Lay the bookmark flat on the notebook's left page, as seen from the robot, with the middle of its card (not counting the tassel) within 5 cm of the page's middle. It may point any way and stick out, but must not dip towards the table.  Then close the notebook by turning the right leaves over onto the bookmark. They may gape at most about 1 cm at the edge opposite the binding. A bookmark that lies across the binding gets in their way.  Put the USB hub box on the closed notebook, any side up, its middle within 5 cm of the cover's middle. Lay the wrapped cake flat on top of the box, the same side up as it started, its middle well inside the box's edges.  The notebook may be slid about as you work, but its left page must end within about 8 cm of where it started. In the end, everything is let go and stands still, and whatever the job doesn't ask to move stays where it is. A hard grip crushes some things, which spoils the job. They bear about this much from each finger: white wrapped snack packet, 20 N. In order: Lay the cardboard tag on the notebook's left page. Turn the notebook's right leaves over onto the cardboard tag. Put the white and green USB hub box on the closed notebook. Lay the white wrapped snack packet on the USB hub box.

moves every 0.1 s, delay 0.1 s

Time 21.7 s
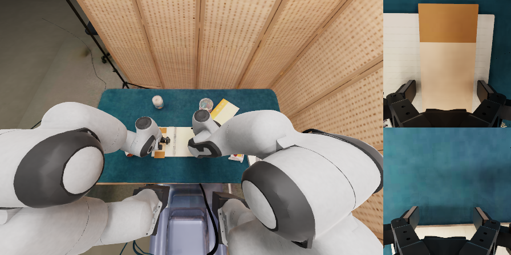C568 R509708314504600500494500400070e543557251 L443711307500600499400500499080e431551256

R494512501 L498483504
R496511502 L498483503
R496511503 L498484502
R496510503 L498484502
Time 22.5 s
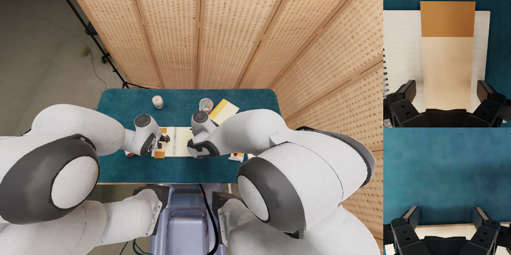C568 R507711314504600499494499400070e542558254 L443706309500600500400500500080e431549252

L500501496
R501498500 L501503496
R501498499 L501503499
R501498499 L501502501
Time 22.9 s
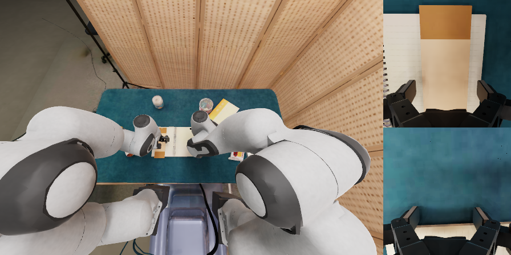C568 R507711315503600499494499400070e542559254 L443706307499600499400499500080e431548251

R501498499 L501502502
R501498499 L501502502
R501498499 L501502502
R501498499 L501502502
R501498499 L501502502
R501498499 L501502502
R501498499 L501502501
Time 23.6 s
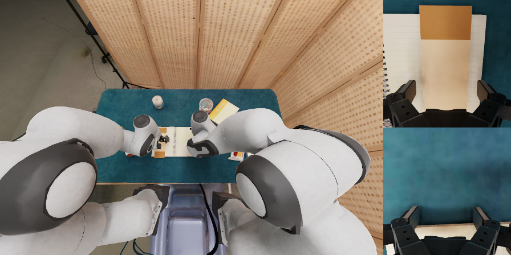C568 R507711315503600499494499400070e542559254 L443706307499600500400499500080e431548251

R501498499 L501502501
R501498499 L501502501
R501498499 L501502501
R501498499 L501502500
R501498499 L501502501
R501498498
R501499498
R501500497
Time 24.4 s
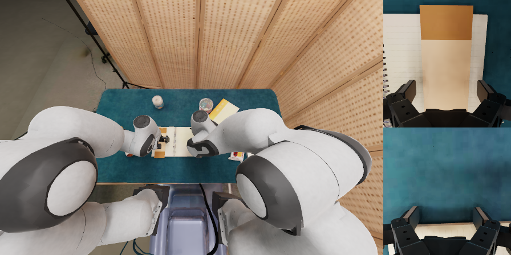C568 R507710315503600500494500400070e542559254 L443706307500600500400500500080e431548251

R501500497
R501500497 L500501502500500500460
L500503501500500500460
L500504500500500500460
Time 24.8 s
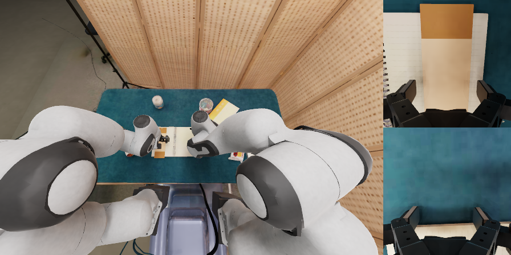C568 R507711315504600499494500400070e542559254 L443706308500600500400500500064e431548252

L500504500500500500460
R499500500 L499505499500500500460
L499505498500500500461
R497501500 L500505498500500500470
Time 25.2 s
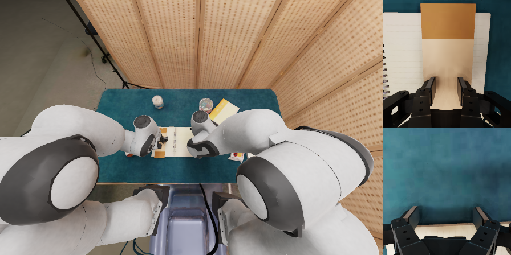C568 R508710314504600499494500400070e542559254 L443707308500600500400500500014e431549253

R496501500 L501504495500500501486
R493501500 L501506493
R491501500 L503507492
R488501500 L504509491
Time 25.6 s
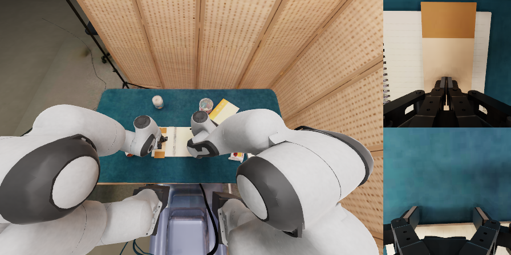C568 R507710314504600499494500400070e541559254 L443707308500600500400500500001e431549253

R487501501 L506510490
R486501502 L506510490
R483501502 L506510490
R482498502 L506510490
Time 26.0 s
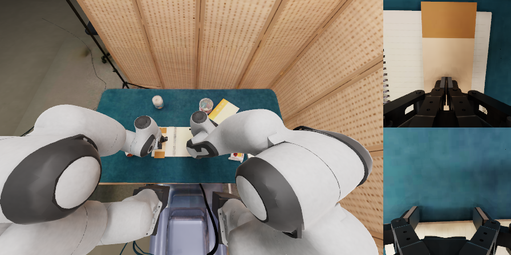C568 R507710314504600499494500400070e541558253 L443707308500600501400500499001e432549253

R482495502 L506510490
R482491502499500501500 L506510490
R482489502499500503500 L506510490
R481489502495499506500 L506510490
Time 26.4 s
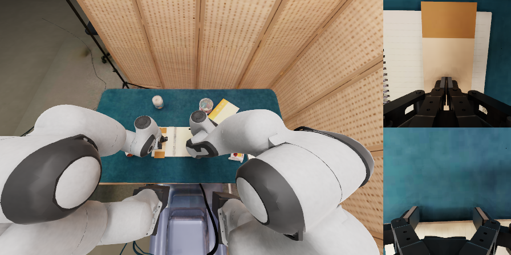C568 R507709314505600499495499400070e542558253 L443707308500600501400500499001e432549253

R481490502492497510500 L506510490
R481491503489493514500 L506510490
R481492503487491516500 L506510490
R482492504487490520500 L506510490
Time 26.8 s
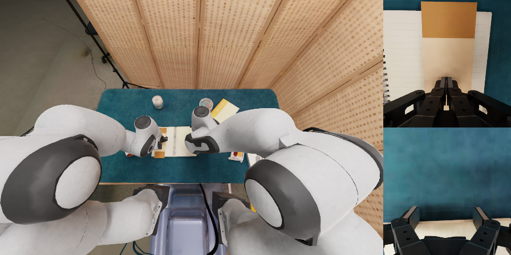C568 R505705313497600491500491400070e546557252 L443707308500600501400500499001e432549253

R485492505487490524500 L506510490
R488491508490490527500 L506510490
R488489510492490529500 L506510490
R484487510496491531500 L506510490
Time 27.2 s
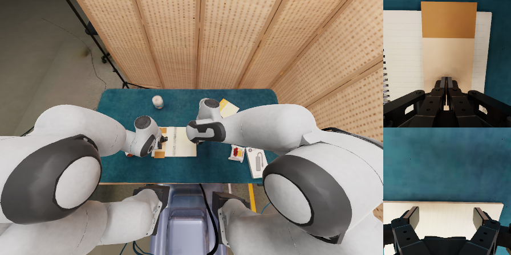C568 R504700312479595479513481403070e555557253 L443707308500600501400500499001e432549253

R480483510498492532500 L506510490
R475480510500494532500 L503507492
R473477510500497531500 L500504494
R476483511500499524500 L500497495499501497499
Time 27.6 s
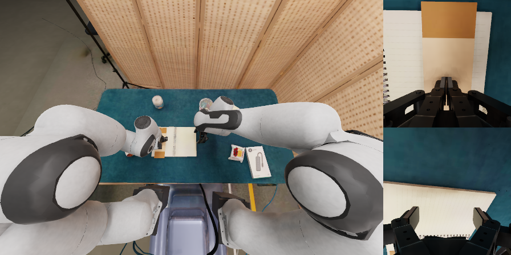C568 R502695312457587475524484404070e563557253 L443707308500600501400500499001e431549253

R481490511501500517500 L499492496499501494499
R484495512501500512500 L499488496499501493499
R484497511501500509500 L496485495499501495499
R485497511501500508500 L494484494499501497499
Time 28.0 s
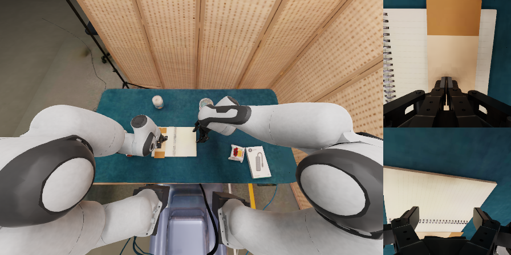C568 R500693312451583474526486404070e567558253 L445706309508600501400508499001e429549252

R486497512501501508500 L493483494499501498499
R489498511500501507500 L493481494499502499499
R494500509500501505500 L493480494499502499499
R497501505500500503500 L492480495499502499499
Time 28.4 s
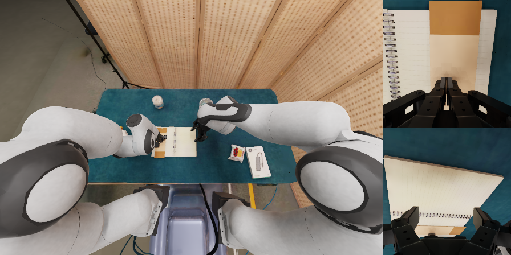C568 R497692314446580475526488404070e568559254 L445704309512599501401512499001e428548250

R499501502 L493483495
L493487495
R500499498 L494490494
R501498498 L495491494
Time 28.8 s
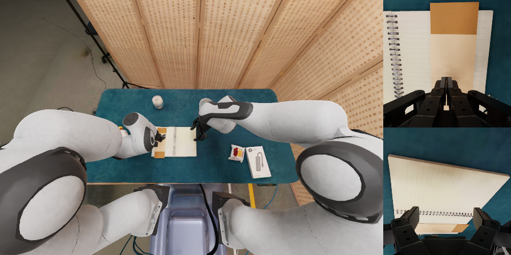C568 R497693315444579475526488404070e570561256 L444702309514599501401514499001e429546247

R501498498 L495492494
R502499498 L495492494
R503499498 L494492495
R503499498 L495493496
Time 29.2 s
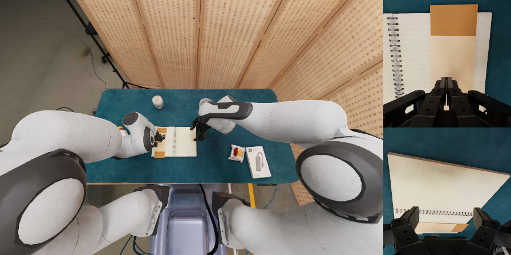C568 R496692315444579475527488404070e570561256 L444701309513599500401513500001e430546245

R503499498 L496496496
R503499498 L498499495
R503499498 L499501496
R503499498 L500502497
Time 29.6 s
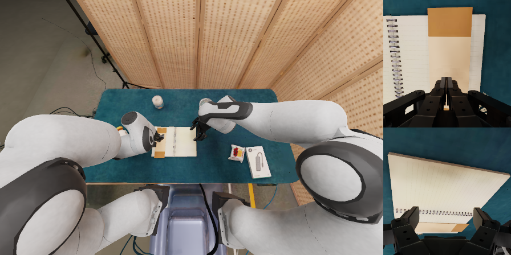C568 R496692315444579475527488404070e570560256 L443699308512599500401512500001e431545243

R503500498 L501502500
R502500498 L501502501
R502501498 L501501502
R501502498 L501501502
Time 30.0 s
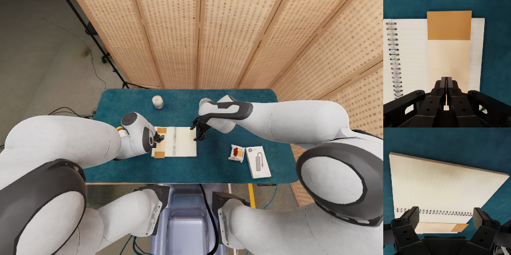C568 R497692315445579475527489404070e569560255 L442699307512599499401512500001e431545243

R501502499 L501501502
L501501502
L501501502
L501501502
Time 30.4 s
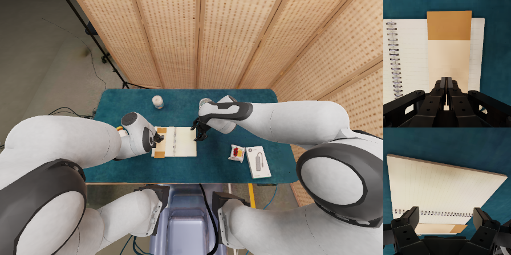C568 R497692315445579475527488404070e569560255 L442699307512599499401512500001e431545243

L501501502
L501501502
L501501502
L501502501
L501502501
L501502501
L501502501
R504505501502503494500 L502504501500499501499
R508510501504506488500 L502506501
R512515500505507482500 L502508500500499503499
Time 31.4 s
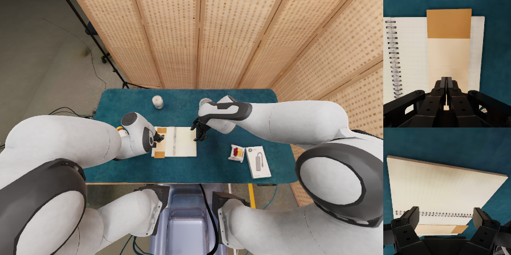C568 R498693316446581477523488403070e567559255 L442700308512599501401512500001e431545243

R515517496506507478500 L502509500500500504499
R516517495506507477500 L501510499499500505499
R517516495507507477500 L501510499499500505499
R518517495507507477500 L500510499499499505499
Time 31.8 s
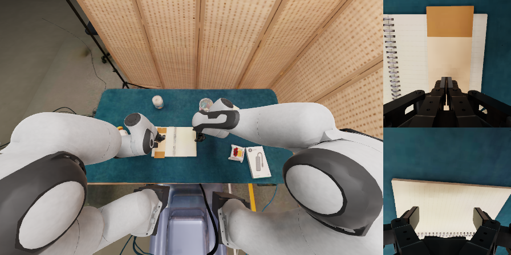C568 R501698316464592485512489401070e559557253 L443702308508600500400508500001e430546246

R518517495507507478500 L500509500500499504499
R514513494505504484500 L500507501500499503499
R512512494504504486500 L500506501500500503499
R512512495504504487500 L500505501500500503499
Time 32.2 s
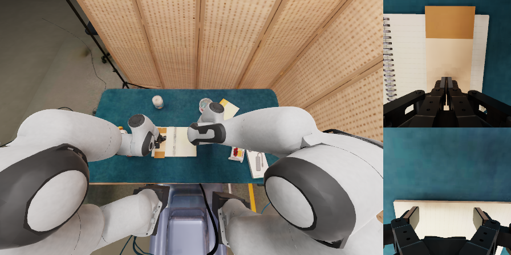C568 R504702316481598493503493400070e551556251 L443704307505600500400505499001e429547248

R513513496504504487500 L500505502500500503499
R510511495502502491500 L500504502
R508511494502502492500 L500504503
R509511494502502491500 L499504503500500503499
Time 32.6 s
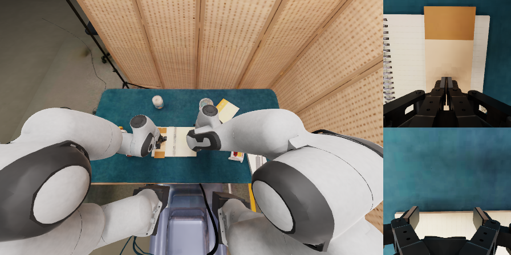C568 R507704316492600496498496400070e546556251 L443705307504600500400504499001e429548250

R511512495503502490500 L499504503500500503499
R510513494503502490500 L500504503500499503499
R507512494502501492500 L500504503
R505510493501500495500 L500503503
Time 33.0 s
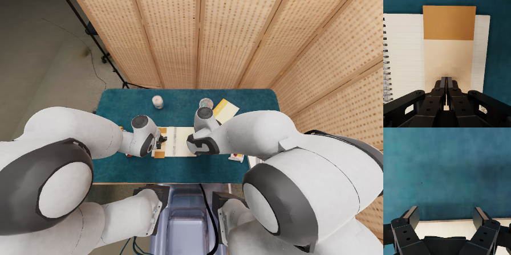C568 R509706316501600500494500400070e543556250 L443706307502600500400502498001e430548251

R504509494 L499502503
R505509494 L499501503
R505508495 L499501503
R505508495 L500501503
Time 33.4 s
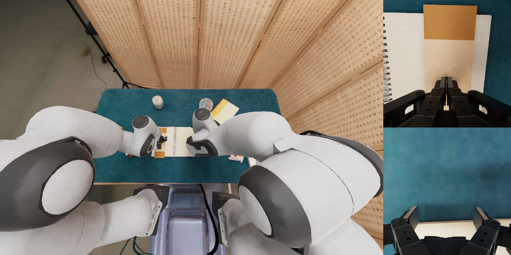C568 R509706316503600500493501400070e541556250 L443706307501600500400501498001e430548251

R503508495
R502507496
R500506499
R500504501
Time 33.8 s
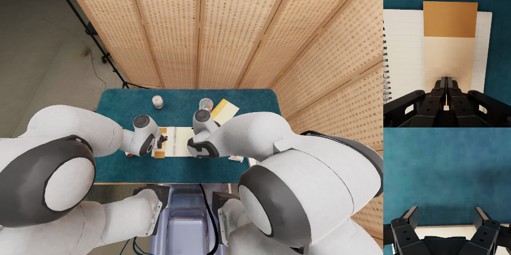C568 R510707314504600500495500400070e541556250 L444707308501600501400501498001e430549252

R500503502
R500503502
R500502502
R499501502
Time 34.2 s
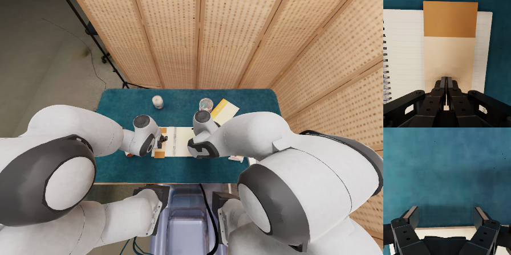C568 R510708314504600500494500400070e541556250 L444707308501600501400501498001e430549252

R499500502
R498499503
R498499503
R498499502
hold
